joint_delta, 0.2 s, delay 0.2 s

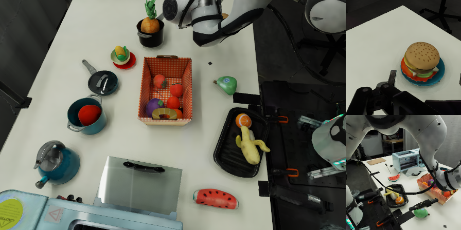R joints -18 43 -20 -97 -49 120 -49, 420 -513 93, -53 -63 -56, -76 65 -2, 89. Camera 551 312 748, 2 -46 -89, -100 -8 2

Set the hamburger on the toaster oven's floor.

R497506500498495502499501
